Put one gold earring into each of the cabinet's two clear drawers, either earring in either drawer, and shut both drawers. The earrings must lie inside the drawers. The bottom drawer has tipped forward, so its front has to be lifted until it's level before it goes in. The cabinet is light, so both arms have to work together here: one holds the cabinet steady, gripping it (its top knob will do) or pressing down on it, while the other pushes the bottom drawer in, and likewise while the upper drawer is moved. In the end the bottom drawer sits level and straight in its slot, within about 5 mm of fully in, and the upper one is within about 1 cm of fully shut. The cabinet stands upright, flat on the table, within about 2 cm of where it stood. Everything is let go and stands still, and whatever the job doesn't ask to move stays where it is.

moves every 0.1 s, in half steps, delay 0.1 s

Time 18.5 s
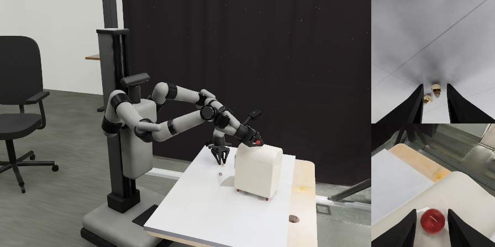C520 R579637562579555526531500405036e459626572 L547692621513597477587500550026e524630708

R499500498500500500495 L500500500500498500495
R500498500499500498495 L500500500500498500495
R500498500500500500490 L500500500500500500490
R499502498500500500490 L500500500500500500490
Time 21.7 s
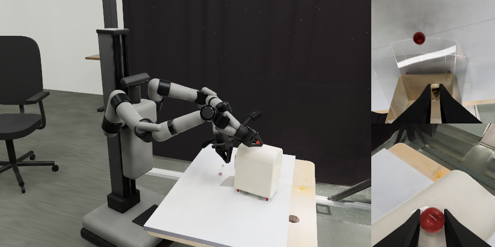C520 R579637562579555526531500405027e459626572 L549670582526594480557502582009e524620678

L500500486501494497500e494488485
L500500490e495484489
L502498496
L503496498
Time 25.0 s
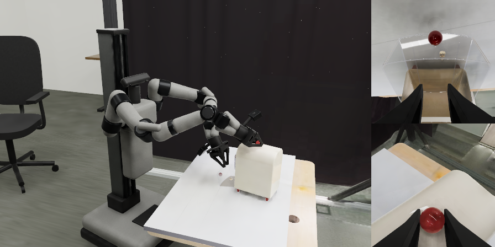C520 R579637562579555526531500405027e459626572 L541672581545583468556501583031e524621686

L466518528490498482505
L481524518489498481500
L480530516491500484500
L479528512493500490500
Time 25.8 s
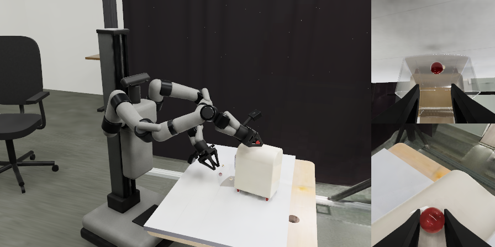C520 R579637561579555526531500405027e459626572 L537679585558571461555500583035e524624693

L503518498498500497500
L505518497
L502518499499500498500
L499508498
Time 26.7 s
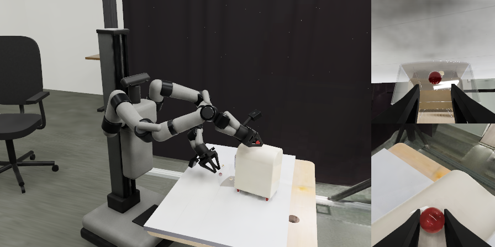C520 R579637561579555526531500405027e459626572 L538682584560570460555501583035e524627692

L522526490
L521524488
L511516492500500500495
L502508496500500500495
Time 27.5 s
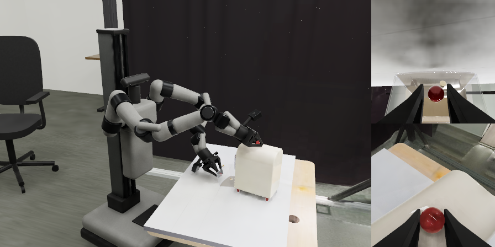C520 R579637561579555526531500405027e459626572 L541686582560570460555501584026e525629690

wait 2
L500500500500500500495
L500500500500500500495
L500500500500500500490
L500500500500500500490
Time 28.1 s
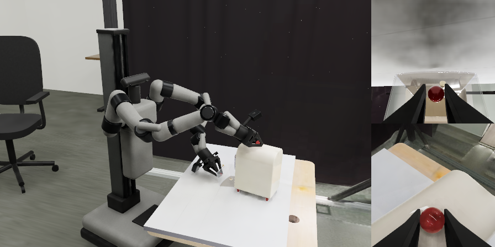C520 R579637561579555526531500405027e459626572 L541686582560570460555501584018e525629690

L500500500500500500491
L500500500500500500492
L500500500500500500495
L500500500500500500505
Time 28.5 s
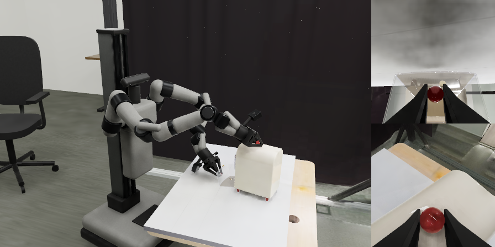C520 R579637561579555526531500405027e459626572 L541686582560570460555501584017e525629690

L500492500505500507500
L500484500509500513500
L503474501516500523500
L504468499519500528500
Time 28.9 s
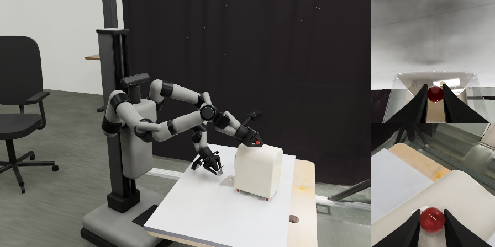C520 R579637561579555526531500405027e459626572 L541684582550579465555501583017e525627688

L525476483513500518500
L546486468506500505500
L557494460
L558496457
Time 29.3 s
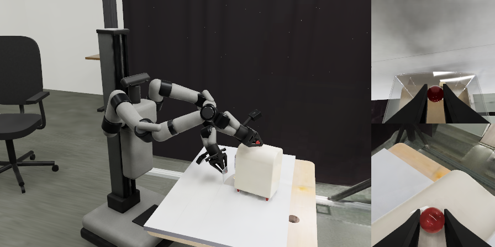C520 R579637562579555526531500405027e459626572 L551681577546584470555500584017e525625681

L548498464
L535498470
L524498478
L520498484
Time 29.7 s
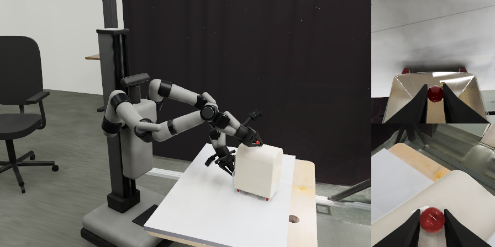C520 R579637562579555526531500405027e459626572 L557681572546583470555500584017e524626675

L509500489
L504500495
L502500496497500499517
L503500498497500499517
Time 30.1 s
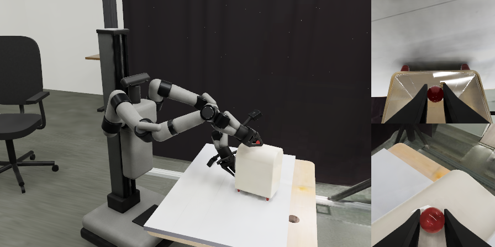C520 R579637561579555526531500405027e459626572 L558681571546583470555500583021e524627674

L502500499500500500512
hold
hold
hold
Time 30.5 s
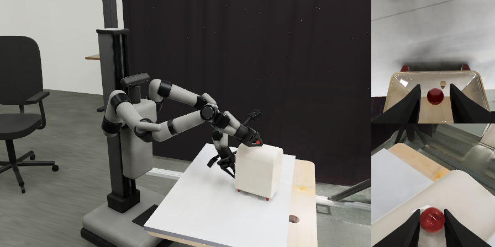C520 R579637561579555526531500405027e459626572 L559681571546583469555500583032e524627674

hold
L485496510
L471492518
L457470525499500498500
L459452536
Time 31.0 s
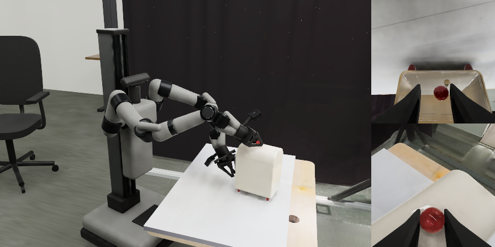C520 R579637561579555526531500405027e459626572 L553679573546583468556501583032e524625677

L479418522
L500404510
L509418503
L508444504501498497500
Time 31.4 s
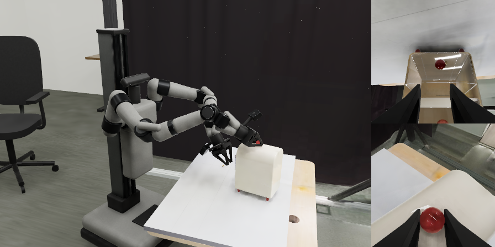C520 R579637561579555526531500405027e459626572 L550662574547582467556502583032e524619680

L505476507
L502496506
L503504508
L502506506
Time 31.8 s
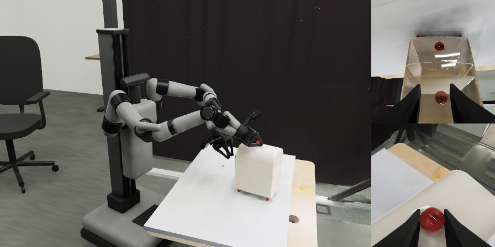C520 R579637561579555526531500405027e459626572 L550659575547582467555502583032e523616680

L502504506
L502504506
L502504503
L502502503
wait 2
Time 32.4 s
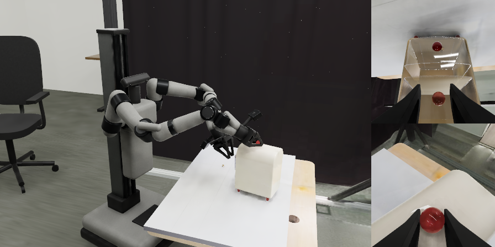C520 R579637561579555526531500405027e459626572 L551660575547582468555501583032e523616680

hold
L513502494
L525500487
L533498482
L527492476
L513496481497504499495
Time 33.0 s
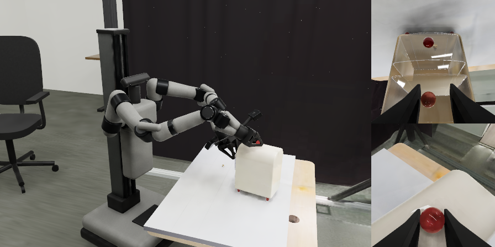C520 R579637561579555526531500405027e459626572 L557660574548583470554499584032e523616678

L502498489497502499495
L498498494497502499495
L501498494
L501498494
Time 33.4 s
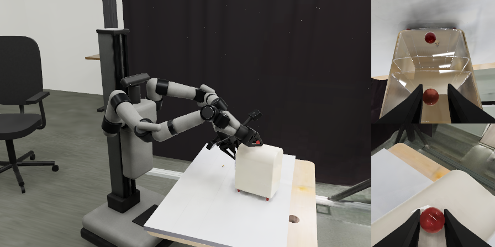C520 R579637561579555526531500405027e459626572 L557660574547583469555500584027e523616676

L498498494
L501498497497500499495
L501498497499500498495
L499500498500500500490
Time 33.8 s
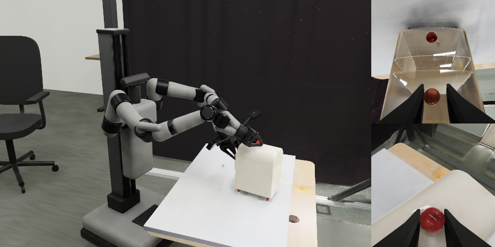C520 R579637561579555526531500405027e459626572 L557660573547582468555500583022e523616676

L499500498500500500490
L500500500500500500490
L501500502500500500491
L501500502500500500495
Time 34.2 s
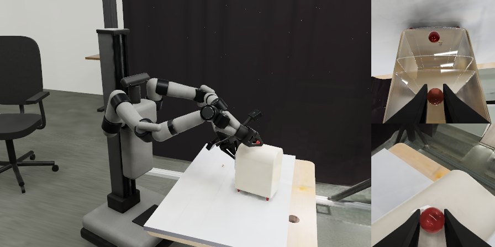C520 R579637562579555526531500405027e459626572 L557659572547582468556500583017e523617676

L501500502500500500495
L485500513500500500495
L468500524500498500505
L449498535
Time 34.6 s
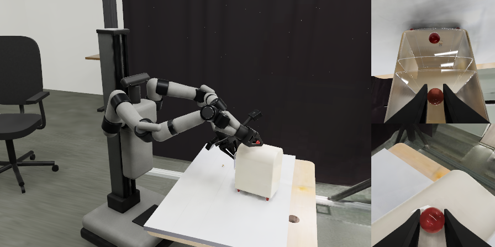C520 R579637562579555526531500405027e459626572 L554660574547582467556501583017e523616679

L441500541
L451500534
L456498531
L452498533
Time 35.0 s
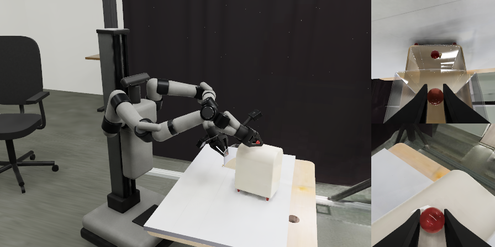C520 R579637562579555526531500405027e459626572 L544660581547582467555502583017e523614687

L459498529
L475498520
L490498510502500499517
L495498506502500499517
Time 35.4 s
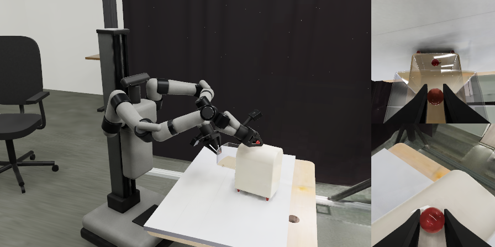C520 R579637562579555526531500405027e459626572 L539659585547582467555501583021e523613691

L497498502500500500512
L496500501
L494500499
L494502499
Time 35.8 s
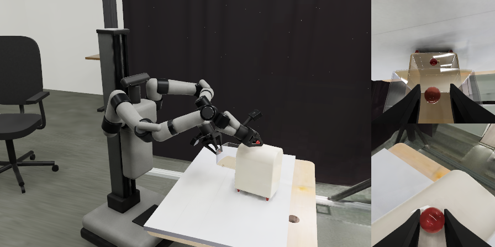C520 R579637562579555526531500405027e459626572 L539659585548582467555501584033e522612692

L494500499
L482498513
L468494524
L486510546508502509500
L513526561514500517500
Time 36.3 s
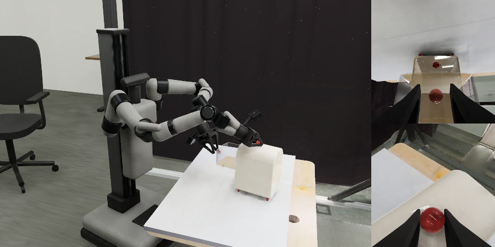C520 R579637562579555526531500405027e459626572 L534660591543585469557501582033e522611696

L526528555512498514500
L533530550510498515500
L530538550512500521500
L533540550513500522500
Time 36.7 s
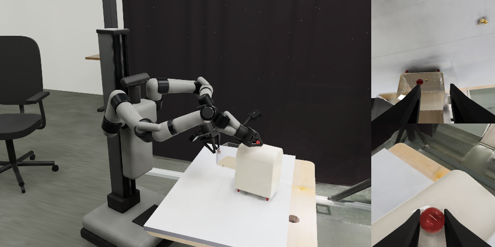C520 R579637562579555526531500405027e459626572 L538665600535591477557499582033e521611700

L538544551512498521506
L531548549513500522506
L529548545513500522500
L525548536510500518506
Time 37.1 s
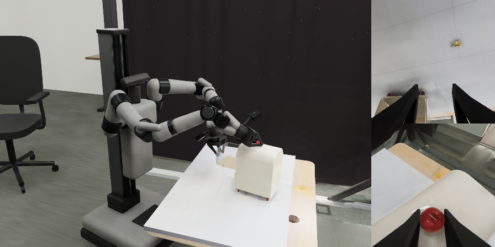C520 R579637562579555526531500405027e459626572 L545675611521597487557499582039e522614702

L517544525506500513506
L511544519505500511500
L510536515504500509500
L507530510503502508500
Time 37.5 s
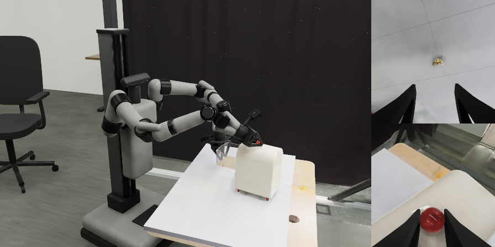C520 R579637562579555526531500405027e459626572 L547682615515598491557499582043e522616702

L503524505
L502520499
L502520499
L502520499
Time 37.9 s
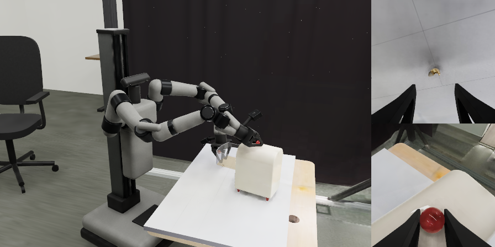C520 R579637562579555526531500405027e459626572 L547685615513599491558500582043e523618701

L502520499
L502520499
L501516497
L502510499
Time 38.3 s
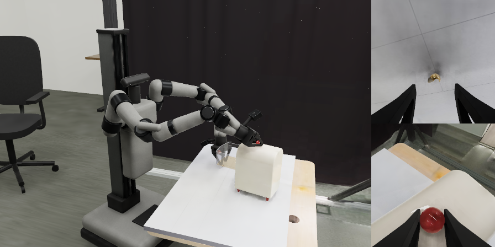C520 R579637562579555526531500405027e459626572 L548688615513599491558500582043e523620701

L502504499
L502504499
L502504499
L502504499
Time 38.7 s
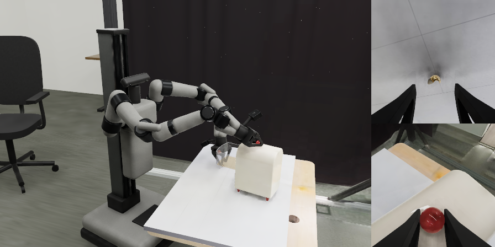C520 R579637562579555526531500405027e459626572 L548688615512599491558500582043e523620701

hold
hold
hold
hold
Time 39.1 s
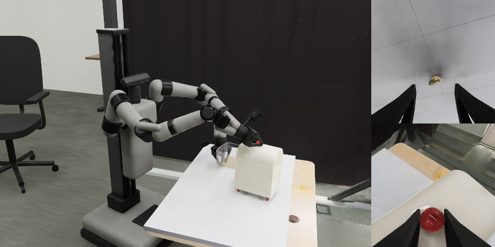C520 R579637562579555526531500405027e459626572 L548688615512599491558500582043e524621701

L501508502
L500514500
L502518499500500500495
L501518497500500500495
L499512498500500500490
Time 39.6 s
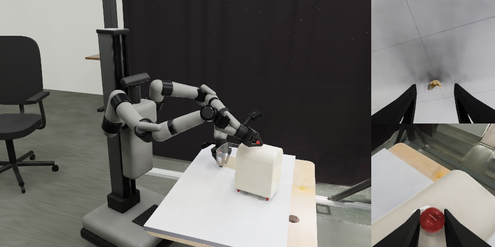C520 R579637562579555526531500405027e459626572 L548691615513599491558500582037e524622701

L500504500500500500490
L500500500500500500490
hold
hold
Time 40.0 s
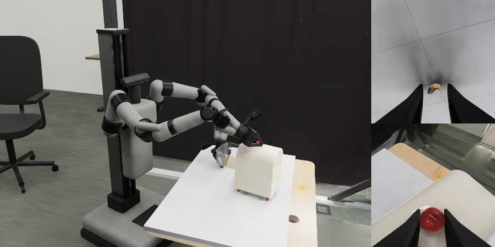C520 R579637562579555526531500405027e459626572 L548692615513599491558500582026e524622700

hold
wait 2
L500500500500500500495
L500500500500500500495
L500500500500500500490
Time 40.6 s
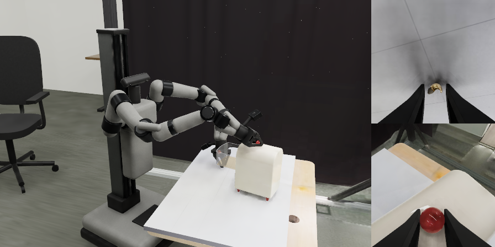C520 R579637562579555526531500405027e459626572 L548692615513599491558500582021e524622700

L500500500500500500490
L500500500500500500491
L500500500500500500493
L500500500500500500495
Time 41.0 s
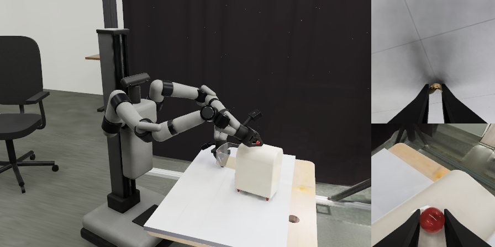C520 R579637562579555526531500405027e459626572 L548692615513599491558500582014e524622700

L500500500500500500495
L499478498500500500505
L501454497499498498500
L498418490498498497500
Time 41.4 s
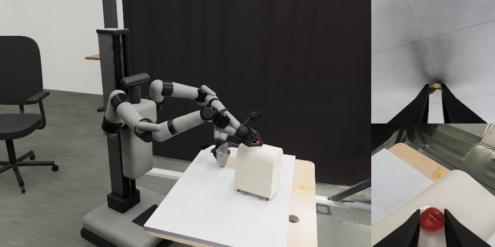C520 R579637562579555526531500405027e459626572 L547690614511599490558502582014e523620700

L497392482497500492500
L497376475497500492500
L495378472497500492500
L494384470497498492500
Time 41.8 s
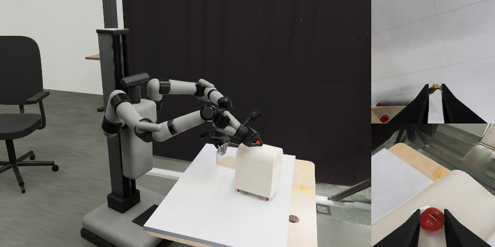C520 R579637562579555526531500405027e459626572 L547668610515598489556501583014e521611699

L490384468497500492500
L495392450497500492500
L499402432495500493500
L499446425e483466427
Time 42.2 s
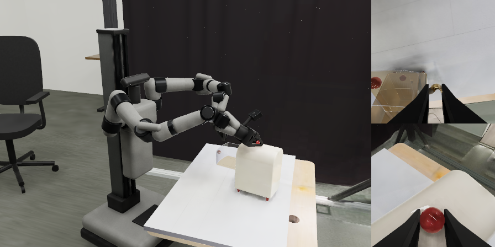C520 R579637562579555526531500405027e459626572 L547647601519597486554501584014e519604691

L500480434499502496500e482472432
L501494446
L500494454
L503494466499500498500
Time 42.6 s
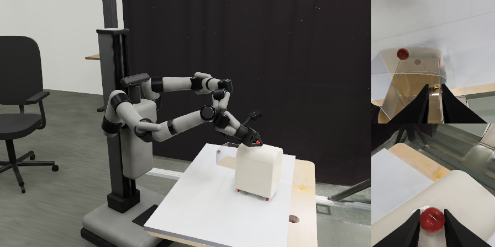C520 R579637562579555526531500405027e459626572 L547644590520597485555501583014e517601680

L505500475e482484471
L504504481e482480474
L503498483499502496500
L500490478
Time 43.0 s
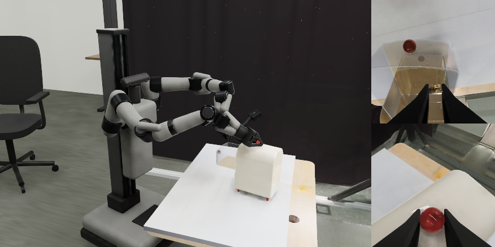C520 R579637562579555526531500405027e459626572 L548645586521597486554500584014e515600674

L502496482
L504500485e489492481
L504502488e486488483
L500498493
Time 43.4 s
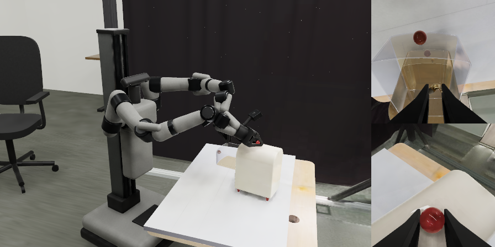C520 R579637562579555526531500405027e459626572 L549646583521597486554501584014e514599671

L497496495
L499496498
hold
hold
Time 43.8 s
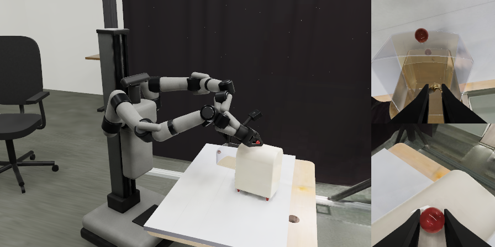C520 R579637562579555526531500405027e459626572 L548645583522596485555500584014e514599670

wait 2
L502520496
L505544494502500503500
L505568494505500507500
L505582489504500509500
L504554495503500508500
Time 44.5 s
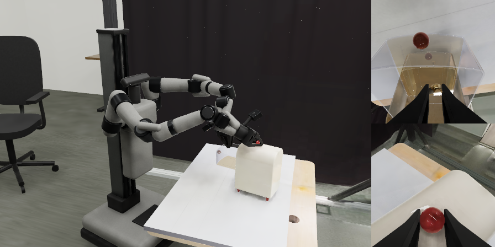C520 R579637562579555526531500405027e459626572 L550654581520597486555500583014e515602668

L504544495502498506500
L504548495503500505500
L501536494
L499522498
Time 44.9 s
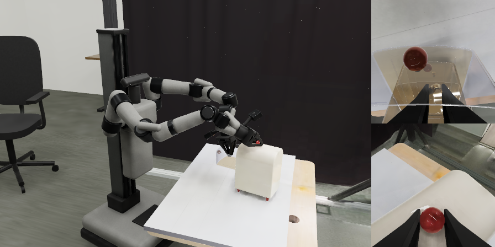C520 R579637562579555526531500405027e459626572 L551663580517598489555500584014e516606665

L499506498500500500514
L499502498500500500512
L499502498498500501508
hold
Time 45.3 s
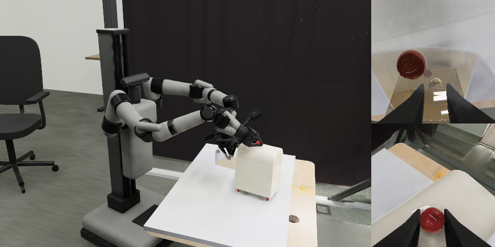C520 R579637562579555526531500405027e459626572 L551663580517598489555500584025e516607665

hold
hold
L494480502497500495500
L490460502493500490500
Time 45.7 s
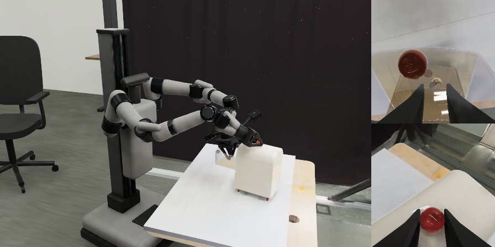C520 R579637562579555526531500405027e459626572 L550663580517598488555501583025e516606667

L489438508491500484500
L488424511489498484500
L486426512489498484500
L468452520487498482505
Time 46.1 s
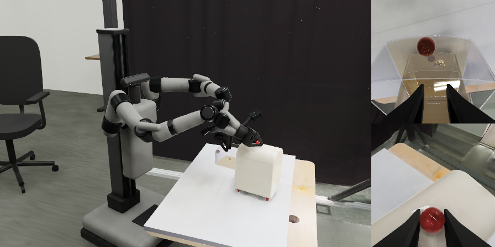C520 R579637562579555526531500405027e459626572 L546649581530593480555500583026e514598676

L448478531487498482505
L442490533490500482500
L464516525486498480500
L478544518484498477500
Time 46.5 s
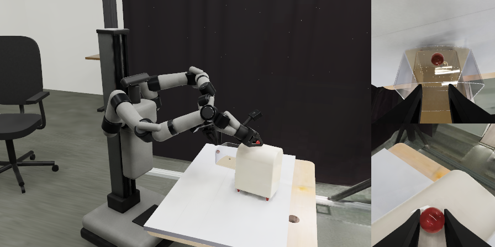C520 R579637562579555526531500405027e459626572 L537647585541587472555501583029e512593685

L486550515491500484500
L506538501494500492500
L527530486493498493500
L535528483
